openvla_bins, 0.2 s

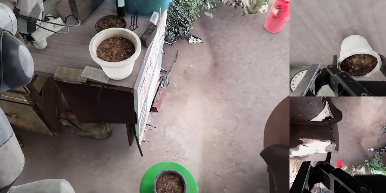R 508 192 509, 19 8 98, -92 -34 21, 88. L -485 -264 1078, -28 31 91, -65 63 -42, 70. Camera 1111, 0 -54 -84

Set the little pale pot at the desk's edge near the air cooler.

128 128 128 128 128 128 254 109 131 128 129 125 124 88
